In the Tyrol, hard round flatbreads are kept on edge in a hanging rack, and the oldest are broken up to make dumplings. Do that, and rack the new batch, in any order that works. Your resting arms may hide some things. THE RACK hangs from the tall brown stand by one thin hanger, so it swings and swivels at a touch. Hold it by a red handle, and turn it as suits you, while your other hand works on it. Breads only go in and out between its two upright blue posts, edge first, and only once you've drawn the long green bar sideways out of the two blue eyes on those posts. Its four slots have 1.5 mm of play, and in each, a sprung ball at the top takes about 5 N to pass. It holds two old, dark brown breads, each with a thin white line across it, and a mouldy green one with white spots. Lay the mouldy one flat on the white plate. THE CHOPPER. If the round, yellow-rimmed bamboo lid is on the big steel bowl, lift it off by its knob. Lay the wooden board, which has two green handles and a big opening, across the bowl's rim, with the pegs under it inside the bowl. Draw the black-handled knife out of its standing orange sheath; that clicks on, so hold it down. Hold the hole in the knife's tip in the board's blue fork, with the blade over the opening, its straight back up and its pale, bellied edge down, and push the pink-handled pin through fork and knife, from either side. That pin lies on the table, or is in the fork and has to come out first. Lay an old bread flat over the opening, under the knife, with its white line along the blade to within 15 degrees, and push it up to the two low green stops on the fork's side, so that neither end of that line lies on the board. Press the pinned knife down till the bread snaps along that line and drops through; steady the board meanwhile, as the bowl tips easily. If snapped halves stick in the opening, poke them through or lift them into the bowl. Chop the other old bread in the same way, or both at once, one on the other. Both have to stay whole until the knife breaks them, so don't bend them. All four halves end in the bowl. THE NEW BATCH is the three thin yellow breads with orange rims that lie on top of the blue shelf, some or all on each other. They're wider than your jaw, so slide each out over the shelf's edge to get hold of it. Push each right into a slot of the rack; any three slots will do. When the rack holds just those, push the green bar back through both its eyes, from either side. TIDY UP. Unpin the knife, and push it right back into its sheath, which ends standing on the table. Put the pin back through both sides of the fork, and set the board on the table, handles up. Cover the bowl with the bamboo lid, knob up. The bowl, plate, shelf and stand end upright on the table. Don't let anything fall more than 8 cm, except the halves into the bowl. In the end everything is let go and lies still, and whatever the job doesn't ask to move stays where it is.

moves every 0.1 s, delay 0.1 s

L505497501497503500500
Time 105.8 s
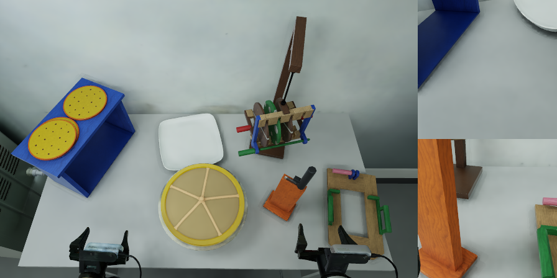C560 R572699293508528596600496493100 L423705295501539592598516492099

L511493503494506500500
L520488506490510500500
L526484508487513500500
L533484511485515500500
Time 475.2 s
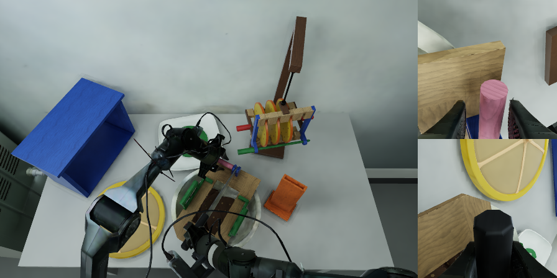C560 R482690287447572545448431551020 L509706347550586506548466581027

L502500501
L502500501
L502500501
L502501501
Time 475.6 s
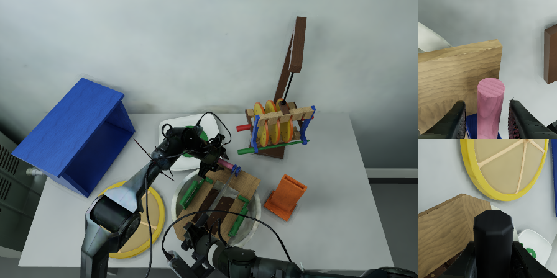C560 R482690287447572545448431551020 L509705347551586507548465580027

L501502500
L501504499
L500503499
L500502500
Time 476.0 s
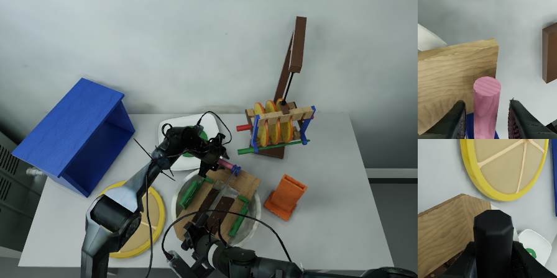C560 R482690287447572545448431551020 L509706347551586506548466580027

hold
hold
hold
hold
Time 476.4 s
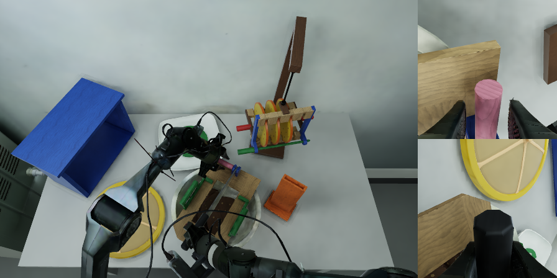C560 R482690287447572545448431551020 L509706347550586506548466581027

hold
L500500500500500500473
L500500500500500500473
L500500500500500500485
L500500500500500500485
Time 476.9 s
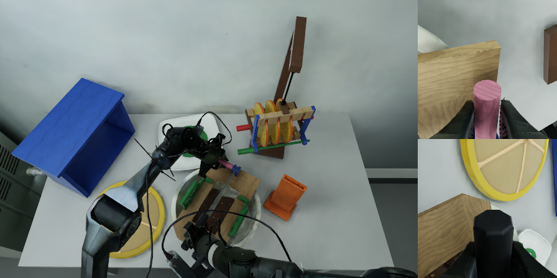C560 R482690287447572545448431551020 L509706347550586506549466580015

L500500500500500500485
L500499500501500502490
L500498499502500503490
L500497500503500505490
L500497499503500506490
L500497499502500504490
hold
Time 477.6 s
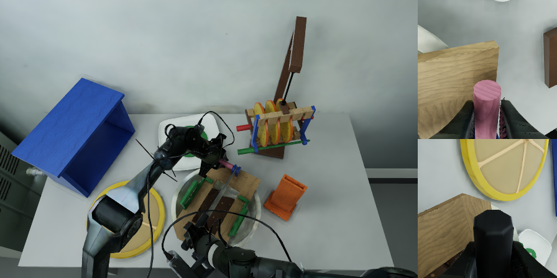C560 R482690287447572545448431551020 L509706347546588508550466580015

L497499501
L495499503
L492499504
L491499505
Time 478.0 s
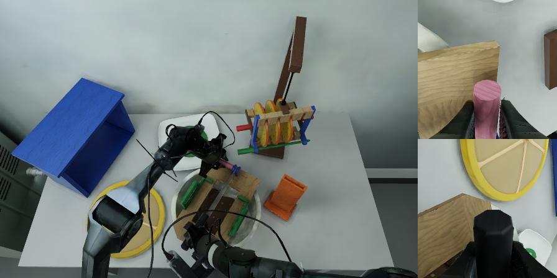C560 R482690287447572545448431551020 L509706347546588508550467580015

L492499504
L491499505
L491499505
L492499504
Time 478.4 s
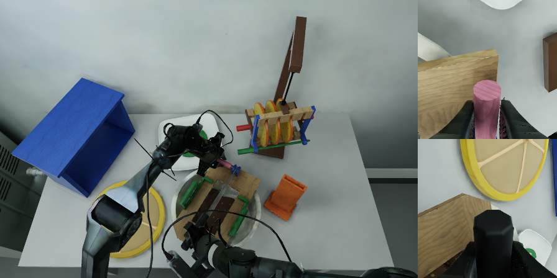C560 R482690287447572545448431551020 L507706349546589508550467580015

L494499503
L496499502
L497499501
L497499501
